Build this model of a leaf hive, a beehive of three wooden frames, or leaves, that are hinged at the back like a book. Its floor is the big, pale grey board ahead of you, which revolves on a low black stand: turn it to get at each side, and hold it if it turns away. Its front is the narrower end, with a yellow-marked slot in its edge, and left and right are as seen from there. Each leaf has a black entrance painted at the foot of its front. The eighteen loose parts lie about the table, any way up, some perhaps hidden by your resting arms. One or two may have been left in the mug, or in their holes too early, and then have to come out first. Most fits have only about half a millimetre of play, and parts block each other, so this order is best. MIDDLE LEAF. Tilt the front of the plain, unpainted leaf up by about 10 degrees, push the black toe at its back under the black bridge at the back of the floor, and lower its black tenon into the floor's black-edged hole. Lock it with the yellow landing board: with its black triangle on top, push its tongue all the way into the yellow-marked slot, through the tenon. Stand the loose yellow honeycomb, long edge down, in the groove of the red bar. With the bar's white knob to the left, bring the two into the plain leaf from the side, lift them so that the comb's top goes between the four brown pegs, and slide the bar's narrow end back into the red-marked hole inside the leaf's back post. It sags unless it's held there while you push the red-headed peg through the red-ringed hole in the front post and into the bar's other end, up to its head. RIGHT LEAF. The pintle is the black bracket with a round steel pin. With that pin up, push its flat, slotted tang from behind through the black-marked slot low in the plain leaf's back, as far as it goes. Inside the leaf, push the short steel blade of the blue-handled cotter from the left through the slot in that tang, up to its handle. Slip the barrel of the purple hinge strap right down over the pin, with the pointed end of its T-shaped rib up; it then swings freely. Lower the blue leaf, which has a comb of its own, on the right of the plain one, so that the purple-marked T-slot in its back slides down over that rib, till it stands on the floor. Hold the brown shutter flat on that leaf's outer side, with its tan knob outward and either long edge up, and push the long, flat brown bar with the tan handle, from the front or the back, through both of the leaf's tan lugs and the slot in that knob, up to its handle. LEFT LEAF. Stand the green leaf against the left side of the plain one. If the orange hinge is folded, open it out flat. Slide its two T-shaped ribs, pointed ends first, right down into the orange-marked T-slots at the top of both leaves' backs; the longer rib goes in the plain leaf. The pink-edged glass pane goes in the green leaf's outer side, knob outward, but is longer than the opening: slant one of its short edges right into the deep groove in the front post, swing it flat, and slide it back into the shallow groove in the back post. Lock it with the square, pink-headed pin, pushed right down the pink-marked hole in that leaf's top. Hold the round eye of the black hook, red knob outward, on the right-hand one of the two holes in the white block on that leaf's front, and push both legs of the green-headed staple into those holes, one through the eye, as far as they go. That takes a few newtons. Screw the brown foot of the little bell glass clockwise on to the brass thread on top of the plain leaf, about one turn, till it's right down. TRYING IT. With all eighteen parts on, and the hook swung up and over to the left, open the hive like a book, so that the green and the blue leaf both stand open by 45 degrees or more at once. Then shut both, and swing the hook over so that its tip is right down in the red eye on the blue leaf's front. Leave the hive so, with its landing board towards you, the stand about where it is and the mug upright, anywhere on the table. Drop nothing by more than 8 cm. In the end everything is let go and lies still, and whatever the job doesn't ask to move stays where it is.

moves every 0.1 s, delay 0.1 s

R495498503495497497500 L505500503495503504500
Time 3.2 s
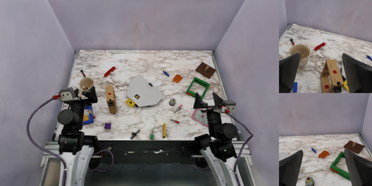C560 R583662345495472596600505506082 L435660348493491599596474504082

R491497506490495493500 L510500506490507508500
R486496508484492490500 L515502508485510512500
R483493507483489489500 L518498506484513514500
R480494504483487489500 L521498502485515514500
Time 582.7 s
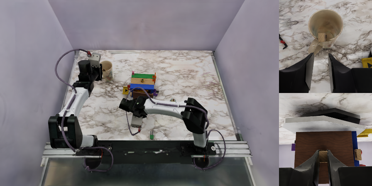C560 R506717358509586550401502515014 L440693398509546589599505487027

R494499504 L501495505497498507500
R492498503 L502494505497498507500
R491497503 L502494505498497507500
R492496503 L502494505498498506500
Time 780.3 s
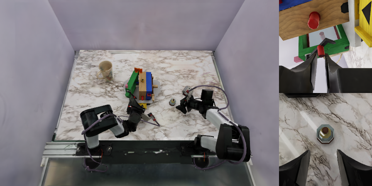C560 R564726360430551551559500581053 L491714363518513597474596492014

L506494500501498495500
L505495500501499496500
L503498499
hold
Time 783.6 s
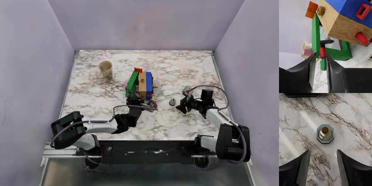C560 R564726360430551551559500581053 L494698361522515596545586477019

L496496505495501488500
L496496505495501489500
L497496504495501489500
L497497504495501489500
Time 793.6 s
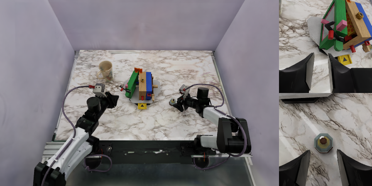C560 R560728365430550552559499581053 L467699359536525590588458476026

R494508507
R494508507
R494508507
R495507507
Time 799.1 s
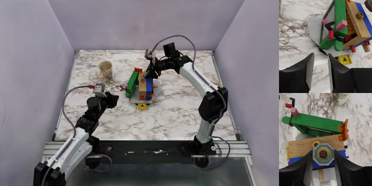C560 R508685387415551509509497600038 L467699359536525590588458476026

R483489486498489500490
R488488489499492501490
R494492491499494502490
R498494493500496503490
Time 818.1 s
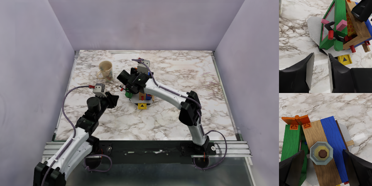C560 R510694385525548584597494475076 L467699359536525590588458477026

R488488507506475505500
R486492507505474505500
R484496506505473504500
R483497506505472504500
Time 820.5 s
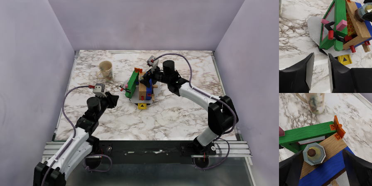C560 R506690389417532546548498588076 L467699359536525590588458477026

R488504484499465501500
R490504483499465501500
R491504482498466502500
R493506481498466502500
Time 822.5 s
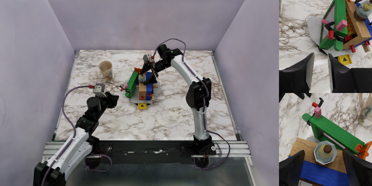C560 R504692383411535470467499595076 L467699359536525590588458477026

R498496499498499503500
R498496499
R499498500
hold
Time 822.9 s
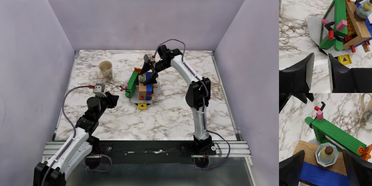C560 R503691382410531468467500594076 L467699359536525590588458477026

hold
R499500502
R499500503
R499501502500500499460
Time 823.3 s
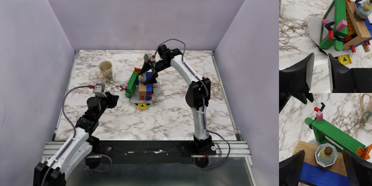C560 R503690383410531469467499594076 L467699359536525590588458477026

R500502501500500499460
R500502500500500499460
R501502499499501499460
R501502499500501499460
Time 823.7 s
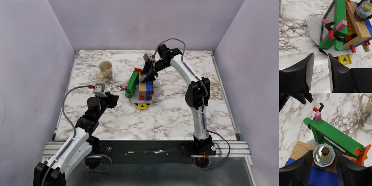C560 R503690383410531469467499594043 L467699359536525590588458477026

R500502499500500499460
R500502499
R501502499
R501502499
R501502500
R501502499
R501502500
R501502500
R501502499
R501502499
R501502499
hold
hold
R501502500
R501502500
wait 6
R500500501502505501490
R500499501504510503490
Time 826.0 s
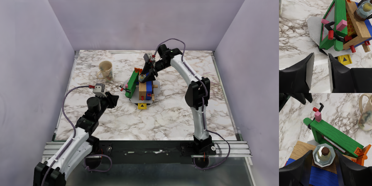C560 R503690383410530469467498594043 L467699359536525590588458477026

R500499501506514504490
R499498504504516503490
R497499506500518503490
R497499506498518503490
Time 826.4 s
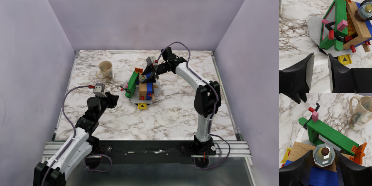C560 R504690383405528484479484597043 L467699359536525590588458477026

R497499506498519502490
R497498506497520502490
R497498507496520502490
R497499506495520502490
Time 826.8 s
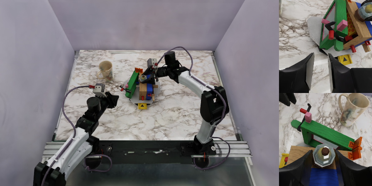C560 R504690383404527502497482598043 L467699359536525590588458477026

R498499506495520502490
R498499506495520502490
R499499506496520502490
R499499506496520502490
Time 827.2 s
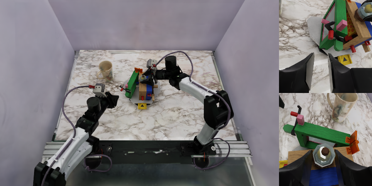C560 R503690384405527519515484598043 L467699359536525590588458477026

R499499506497520502490
R500499506497520502490
R500498505497520502490
R500499505497520502490
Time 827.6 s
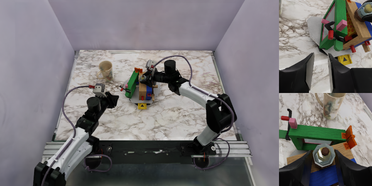C560 R504690385411527536533484593043 L467699359536525590588458477026

R500498505497520502490
R500498505498519502490
R501498505498519503490
R501498505498519503490
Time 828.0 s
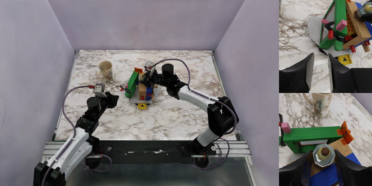C560 R503690385418527551549485586043 L467699359536525590588458477026

R501498505498520503490
R501498504499520502490
R502498504499520503490
R502498504499520503490
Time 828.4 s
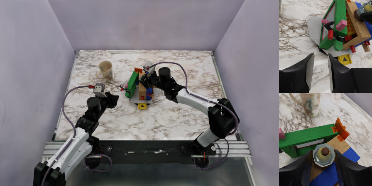C560 R504690386429528565564485576043 L467699359536525590588458477026

R502498504499520503490
R502499504499520503490
R502499504499520503490
R502499504499520503490
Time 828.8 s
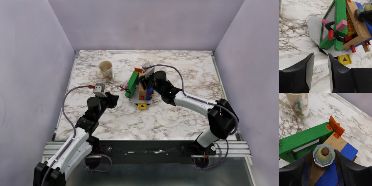C560 R505690386442527577577485563043 L467699359536525590588458477026

R500499504499520503490
R500499504499520502490
R500499504498520502490
R500499504498520502490
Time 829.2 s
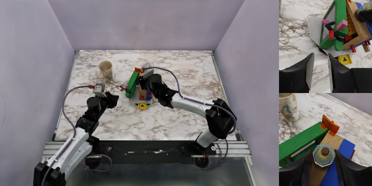C560 R505690386457526586587486548043 L467699359536525590588458477026

R500499504498520502490
R501499504498520501490
R501499504499521501490
R501499504499521501490
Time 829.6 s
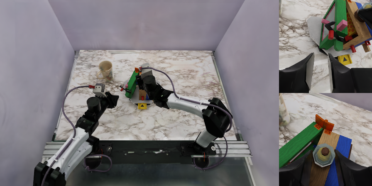C560 R506690387472527592594486532043 L467699359536525590588458477026

R501499503499521501490
R502499503499521501490
R502499503500521501490
R502499503500521501490
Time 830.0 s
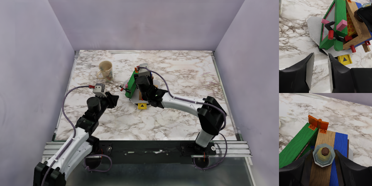C560 R506691387490528596598486514043 L467699359536525590588458477026

R502499503500521501490
R503499502500521501490
R503499502500521501490
R503499502500521501490
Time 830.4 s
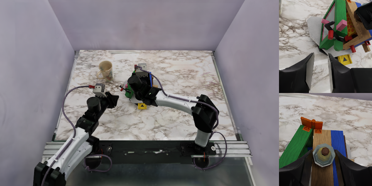C560 R507691387507528596599486497043 L467699359536525590588458477026

R504499501501521501490
R504500501501521501490
R505500500502521501490
R505500500501521501490
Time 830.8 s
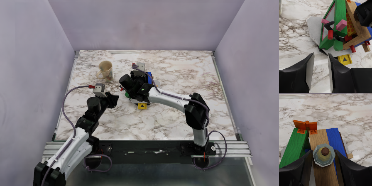C560 R507691387525529592596484479043 L467699359536525590588458477026

R505500500502516502490
R505499500502511502490
R504499500503506503490
R502499500502503502490
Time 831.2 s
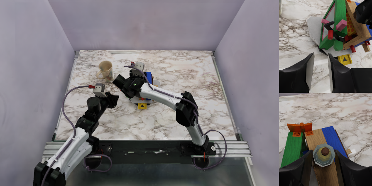C560 R508691387536529589593486467043 L467699359536525590588458477026

hold
R500499502
R499499502
R499499501
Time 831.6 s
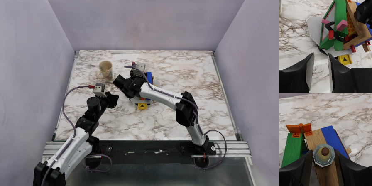C560 R508691387536528589593488466043 L467699359536525590588458477026

R499499501
hold
R499499502
hold
R499499501501500499528
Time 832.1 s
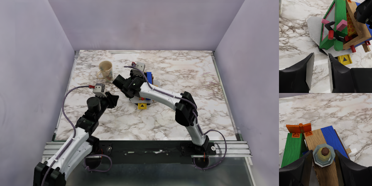C560 R508691387537528589593487466043 L467699359536525590588458477026

R499499500501500500528
R499499500500500500527
hold
R499497501
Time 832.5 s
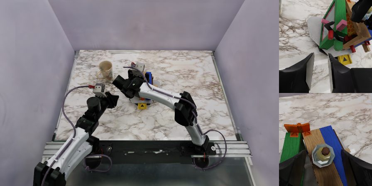C560 R508692387538528588593484466070 L467699359536525590588458477026

R498496501
R498496501
R497496501501493504500
R497497501500487505500
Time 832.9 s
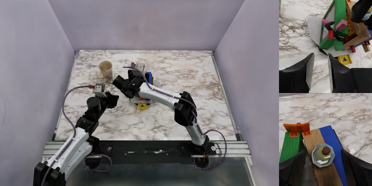C560 R508692387537528589593484466070 L467699359536525590588458477026

R497497500499481507500
R491486502500477512500
R489481505500474512500
R488484505500473511500
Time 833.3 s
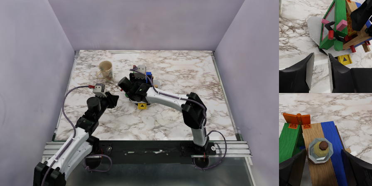C560 R509694386522531592597485482070 L467699359536525590588458477026

R487487505499472510500
R486489503499471510500
R485489501499470510500
R485489499498470509500
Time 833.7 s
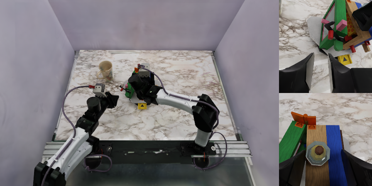C560 R509694387501536593599490503070 L467699359536525590588458477026

R484489498498470509500
R484489497498469508500
R485490496500469507500
R485489494501468506500
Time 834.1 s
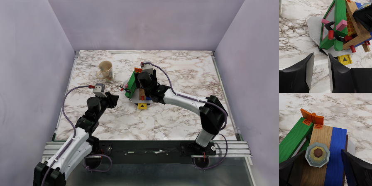C560 R509694388479540589597495525070 L467699359536525590588458477026

R485489493502468506500
R485488492503467505500
R486487492503467505500
R486486491504467505500
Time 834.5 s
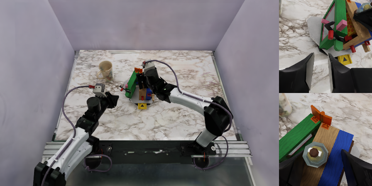C560 R508695388458542581588497547070 L467699359536525590588458477026

R487486490504474505500
R488486490504481505500
R489486489504487505500
R491486490504490505500
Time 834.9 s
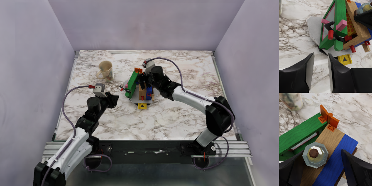C560 R506695388447543573580498560070 L467699359536525590588458477026

R493486491504492505500
R493486492504493506500
R494486494504494506500
R494487497503496505500
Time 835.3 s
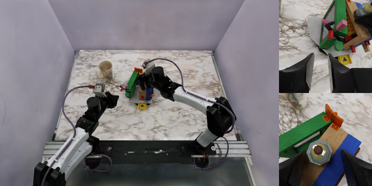C560 R506694386442540571577498563070 L467699359536525590588458477026

R496493499502497503500
R498499500
R500502501
R501503501
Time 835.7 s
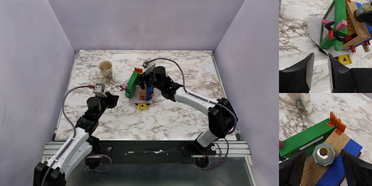C560 R504691386439536570575500566070 L467699359536525590588458477026

R501504500
R501504500
R501504500
R501504500
R501504500
R501503500
R501503500
R501503500
R501503500
R500503500
R500503500
R500503500
R500503500
R499502499500494499500
R499502499500487499500
R499502499501481499500
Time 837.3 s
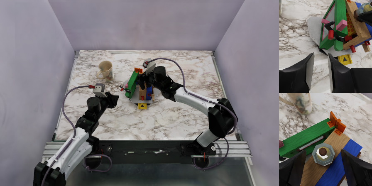C560 R505691386437537569574499568070 L467699359536525590588458477026

R498502497501477500500
R494502494501474500500
R491503491500473500500
R489503491500472500500
